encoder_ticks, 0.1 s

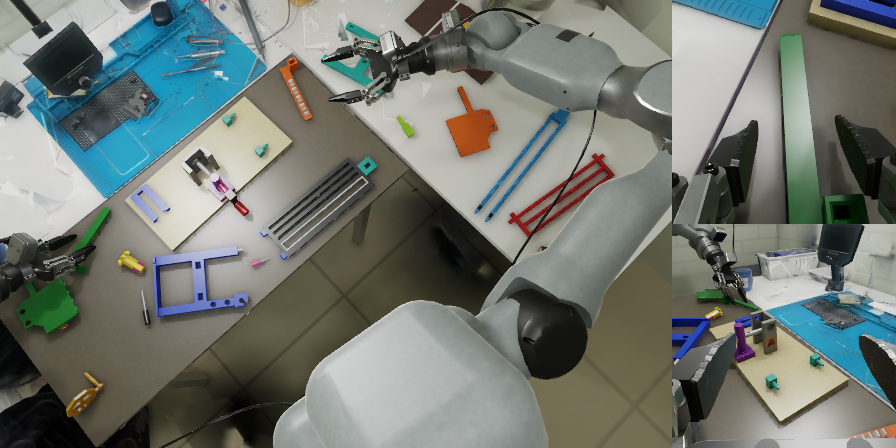R joints -117 -21 56 85 98 26 -58, 531 -232 211, 40 90 -17, 92 -40 0, 81. L joints 143 42 -64 -50 -93 -7 67, 590 334 16, 22 -70 -68, -86 -46 21, 50. Camera 98 34 1074, 22 -14 -96, -55 -84 0
713,1807,2686,3012,3167,2339,1390,81,3675,2524,1316,1476,987,1973,2816,50

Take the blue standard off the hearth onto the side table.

713,1807,2686,3012,3167,2339,1390,80,3678,2528,1314,1475,985,1973,2810,50
